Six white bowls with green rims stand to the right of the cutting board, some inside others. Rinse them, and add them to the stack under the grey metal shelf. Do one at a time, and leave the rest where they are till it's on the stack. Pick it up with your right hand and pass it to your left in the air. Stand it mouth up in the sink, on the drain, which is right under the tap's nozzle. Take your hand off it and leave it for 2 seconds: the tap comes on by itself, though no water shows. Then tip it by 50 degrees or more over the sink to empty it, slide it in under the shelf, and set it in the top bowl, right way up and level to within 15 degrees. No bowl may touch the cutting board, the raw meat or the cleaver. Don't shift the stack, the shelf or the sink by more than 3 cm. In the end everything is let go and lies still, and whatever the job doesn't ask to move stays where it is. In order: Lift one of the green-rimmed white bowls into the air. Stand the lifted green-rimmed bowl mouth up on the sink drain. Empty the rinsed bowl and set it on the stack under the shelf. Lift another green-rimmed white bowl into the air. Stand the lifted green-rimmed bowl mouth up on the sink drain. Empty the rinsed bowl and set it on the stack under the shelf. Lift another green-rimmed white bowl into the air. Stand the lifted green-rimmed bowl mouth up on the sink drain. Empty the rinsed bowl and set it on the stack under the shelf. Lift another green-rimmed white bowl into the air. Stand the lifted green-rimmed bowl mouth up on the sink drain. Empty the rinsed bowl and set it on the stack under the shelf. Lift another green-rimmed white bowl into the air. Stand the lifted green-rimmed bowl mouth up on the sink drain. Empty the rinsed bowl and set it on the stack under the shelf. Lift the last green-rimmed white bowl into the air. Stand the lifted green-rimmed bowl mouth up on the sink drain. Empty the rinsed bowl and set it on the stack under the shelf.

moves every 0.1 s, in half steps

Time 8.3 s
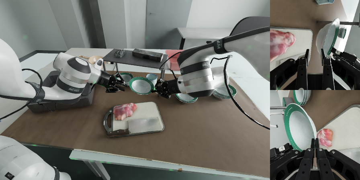C541 R522613377431557545548582469005e597515259 L484609380574563522560423519030e397517269

hold
hold
hold
hold
hold
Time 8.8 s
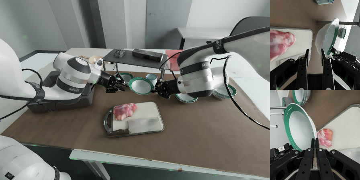C541 R522613377431557544548582469005e596515259 L484609380574563522560423519030e397517269

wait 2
L502494500503500506500
L506488501506500511500
L514480500509500523500
L518474499512500531500
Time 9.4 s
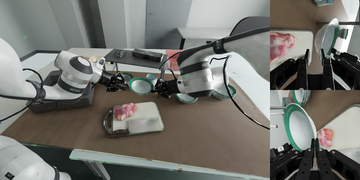C541 R522613377431557544548582469005e596515259 L486608380570567524565426515030e398517268

L527490504510498525500
L532508510506498517500
L523522509501498510500
L516530514497498507500
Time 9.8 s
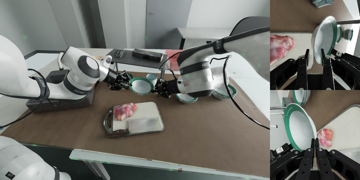C541 R522613377431557545548582469005e596515259 L491608380565571527571430512030e400517269

L510522513497498505500
L506512511
L505504507
L503500504
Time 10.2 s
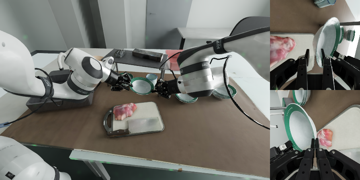C541 R522613377431557545548582469005e596515259 L491610382565571527571431513030e402517272

L502498502500500502470
L502500500498500502470
L500500500498500502472
L500502500498498502487
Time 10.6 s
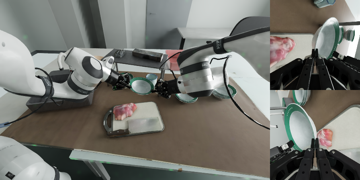C541 R522613377431557545548582469005e596515259 L492609382564572527571431513004e402517272

hold
hold
R500500500500500500525
R500498500500500500525
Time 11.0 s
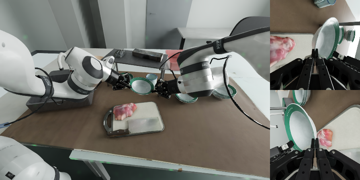C541 R522613378431557545548582469010e596515259 L492609382564572527572432514004e402517272

R500498500500500500525
R500500498500500500513
R511492490 L480498505502498500497
R522486483 L463496511502496498497
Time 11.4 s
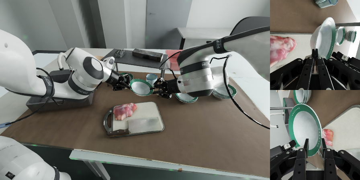C541 R522613378431557545548582469030e596515259 L491611382563573527572432515003e402517272

R533478477 L424498521501490496497
R542470468 L389502528501486494497
R554478468497498496500 L353502531501482492497
R564488469495498495500 L331498530503480490497
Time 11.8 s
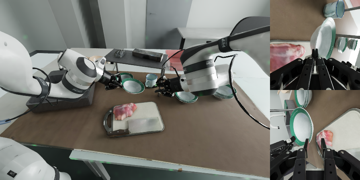C541 R526610378432557546548582469030e597515256 L476614390560573533570433523003e401517272

R594504477493496493500 L324494525502480486497
R617514483490496489500 L323490521504480483497
R650524491488496488500 L327490521504480483497
R669528494486496486500 L333490522506480483497
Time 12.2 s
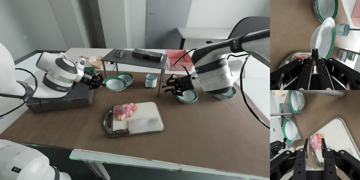C541 R543612380435562544553578467030e600515253 L447616398557572540565431532003e397517270

R679530493486496484500 L338490525506480483497
R681530492484496484500 L338492527506480483497
R676530491483496482500 L338492529506480483497
R673532494483498482500 L339496533504480485497
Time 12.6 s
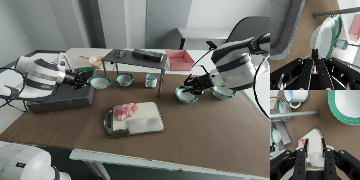C541 R571616382441570539560571464030e602515254 L420617403554569549556428541003e395517270

R670532502483498482500 L340500541504482485497
R669534510484496484500 L339502549504482487497
R662546517484496484500 L338508555505482489497
R657558522482496484500 L337512560503482490497
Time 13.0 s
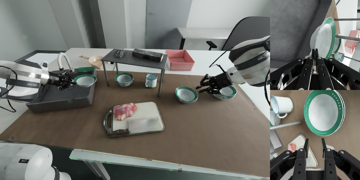C541 R597619384447577536566564460030e605515259 L394619408550566556546425548003e394517277

R615580524484494486500 L345522562503484490497
R574594524486492490500 L353528563505484491497
R531590518491492493500 L366542566507484493497
R508578511493492495500 L376550568507484493497
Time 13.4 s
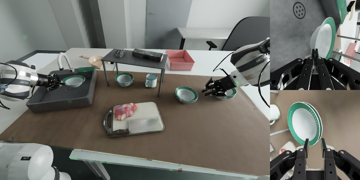C541 R609630387450581531568559457030e608517270 L371625415545567560539425554003e392518291

R501550506495494495500 L390558566507486495497
R497526505 L396564567508488497497
R496510503 L418566560506492499497
R496504501 L435568556504496501497
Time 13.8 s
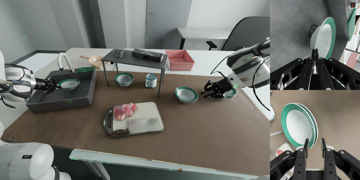C541 R609635388451582530569558457030e609518274 L356637421540569561535427559003e389522307

R496504499 L460552544
R495506497 L477532536508500499497
R497506496 L487526520506502499497
R499506496 L493526511506502499496
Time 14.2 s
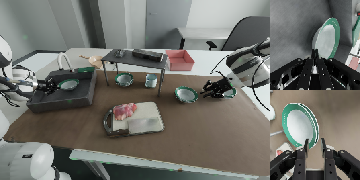C541 R608634389451582530570558458030e609518274 L352642425539569561535428559004e388525315

R503506493 L497522507506502499496
R505506493 L497520507506500499496
R505506493 L499518504
R503506493 L499518504
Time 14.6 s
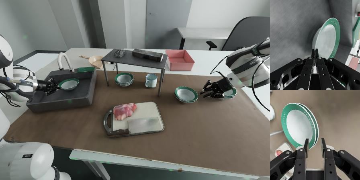C541 R609635388451582530570557458030e609518275 L352643426539569561535427559004e388525316

R501504494 L499518504
R499502496 L499518504
L498516502504502501526
L498512502504502501526
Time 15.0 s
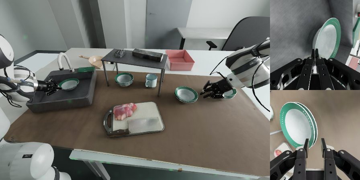C541 R609635388451582529571557458030e609518275 L352644426539568562535427558010e388526317

L498512502504502499525
L499500506504500499514
L494476503
L491462495502500502500
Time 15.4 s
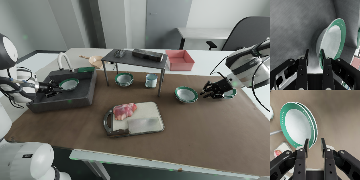C541 R609635388451582529571557458030e609518275 L351647426539569562536427559030e388527319

L487452480498500502500
L485442468495502505500
L490438461492502503500
L494438460492500503500
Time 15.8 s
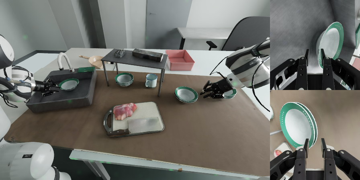C541 R609635388451582529571557458030e609518275 L347643424537570560538429559030e388526317

L501450467494500501500
L510466470
L512478474
L515482476
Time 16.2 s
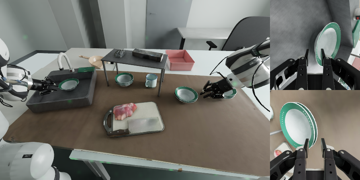C541 R609635388451582529571557458030e609518275 L346640423537571560539429559030e388524314

L513482476
L513482478
L512480482
L508482487
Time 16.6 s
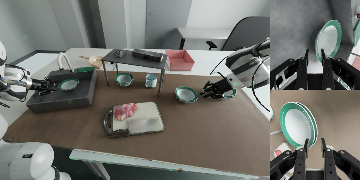C541 R609635388451582529571557458030e609518275 L347639421538572559538430561030e388523312

L507488493
L504496497
hold
L498506502
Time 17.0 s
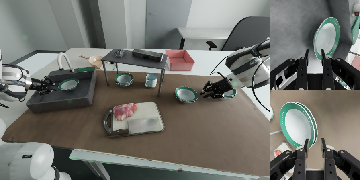C541 R609635388451582529571557458030e609518275 L349637420537572559538430561030e388522309

L497506505
L495506505
L495504505
L495504505
L497504505
L497504505
L497504505
L497504505
L497504505
L497502505
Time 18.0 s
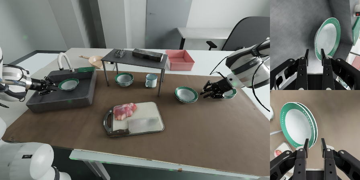C541 R609635388451582529571557458030e609518275 L348638420537572559538431561030e388523310

L499500504
hold
hold
hold
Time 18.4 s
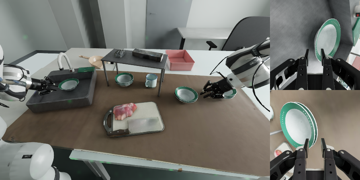C541 R609635388451582529571557458030e609518274 L348638420537572559539431561030e388523311

hold
L507508505505500495500
L512518510511500492500
L517528520518500487500
L520538525524500486500
L514534524524500486500
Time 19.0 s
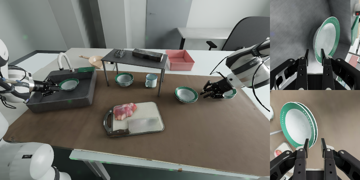C541 R609635388451582529571557458030e609518274 L351642422541567563535425557030e388524314

L507526523523500489500
L501510518519500491500
L496498517516498496500
L496490513512498498500
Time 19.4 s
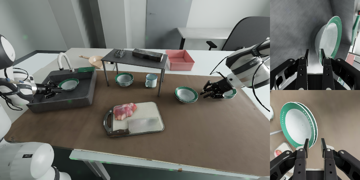C541 R609635388451582529571557458030e609518274 L352645424543563565532422554030e387527318

L497488510512498498500
L497488510510498499500
L499490508510498499500
L499492506508500499500
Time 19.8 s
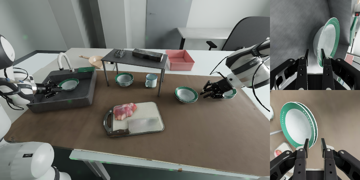C541 R609635388451582529571557458030e609518274 L351645425543561567532421552030e387527318

L500494502506500499500
L500496500504500499470
L500498498502500500470
L502498498500500500472
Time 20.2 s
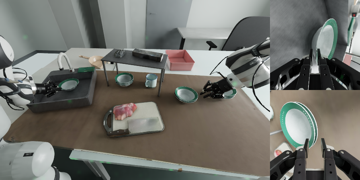C541 R609635388451582529571557458030e609518274 L351644425543559569531419550008e386527318

L504500497500500500487
L502502498
L501502496
L503490492494502503500
L502478486489504506497
L501450476480510513497
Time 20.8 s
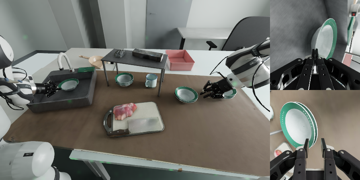C541 R609635388451582529571557458030e609518274 L351643425543560567533420550003e387526317

L499424466469514521497
L499410462462516530497
L499404464459516536497
L497416468460516542497
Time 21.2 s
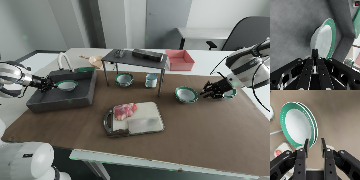C541 R609635388451582529571557458030e609518274 L351633419540578549549437560003e389522308

L494430473460516544497
L491444477460516548497
L489450481460516548497
L490452483460516548497
